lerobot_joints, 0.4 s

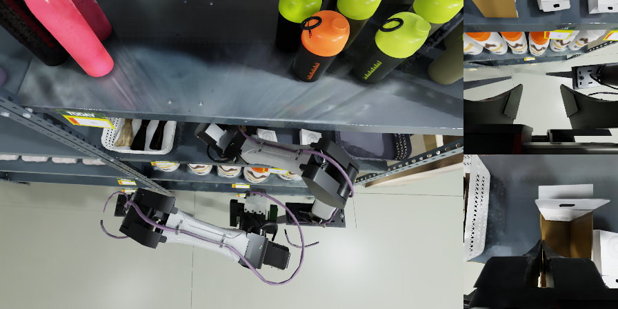R joints 63 106 69 -17 39 48, 275 39 71, 76 12 -64, 8 -99 -10, 3. L joints -105 117 89 -65 -47 -104, -3 -83 70, 72 -15 -68, -10 -99 12, 87. Camera -59 -11 831, 31 1 -95, 5 -100 0
{"right_j1.pos": 62.6, "right_j2.pos": 106.1, "right_j3.pos": 69.0, "right_j4.pos": -17.1, "right_j5.pos": 38.5, "right_j6.pos": 48.0, "right_grip.pos": 3, "left_j1.pos": -105.3, "left_j2.pos": 117.4, "left_j3.pos": 88.7, "left_j4.pos": -65.0, "left_j5.pos": -47.1, "left_j6.pos": -104.5, "left_grip.pos": 100}

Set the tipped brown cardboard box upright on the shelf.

{"right_j1.pos": 63.1, "right_j2.pos": 108.3, "right_j3.pos": 72.4, "right_j4.pos": -21.8, "right_j5.pos": 42.2, "right_j6.pos": 47.6, "right_grip.pos": 0, "left_j1.pos": -105.3, "left_j2.pos": 117.4, "left_j3.pos": 88.7, "left_j4.pos": -65.0, "left_j5.pos": -47.1, "left_j6.pos": -104.5, "left_grip.pos": 100}
